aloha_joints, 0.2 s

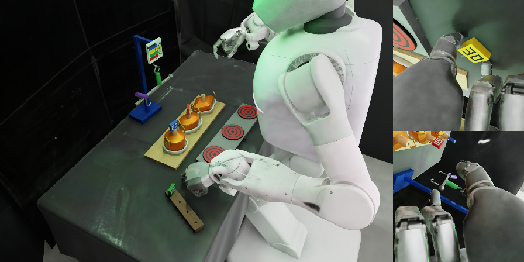R joints -1 -50 98 106 -72 40 -5, 390 -229 218, -10 88 -47, -96 4 28, 45, tips -48 -69 200, -46 -124 200, -24 -79 95, -4 -82 90, 15 -87 80. L joints -36 -28 97 123 -134 12 -25, 283 285 10, 19 -25 -95, 79 62 0, 46, tips -50 70 198, -48 126 198, -25 78 98, -4 80 93, 15 85 83. Camera -16 879 870, 32 -66 -68, -90 -43 -2
[-0.626, -0.491, 1.692, 2.150, -2.332, 0.209, -0.433, 0.49, -0.050, 0.070, 0.198, -0.048, 0.126, 0.198, -0.025, 0.078, 0.098, -0.004, 0.080, 0.093, 0.015, 0.085, 0.083, -0.018, -0.873, 1.717, 1.856, -1.258, 0.693, -0.080, 0.48, -0.048, -0.069, 0.200, -0.046, -0.124, 0.200, -0.024, -0.079, 0.095, -0.004, -0.082, 0.090, 0.015, -0.087, 0.080]

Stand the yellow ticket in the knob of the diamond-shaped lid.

[-0.625, -0.490, 1.688, 2.150, -2.337, 0.206, -0.431, 0.48, -0.050, 0.070, 0.198, -0.048, 0.125, 0.198, -0.025, 0.078, 0.098, -0.004, 0.080, 0.093, 0.015, 0.085, 0.083, -0.018, -0.873, 1.717, 1.856, -1.258, 0.693, -0.080, 0.51, -0.048, -0.070, 0.200, -0.045, -0.124, 0.200, -0.024, -0.079, 0.095, -0.004, -0.081, 0.090, 0.015, -0.087, 0.080]
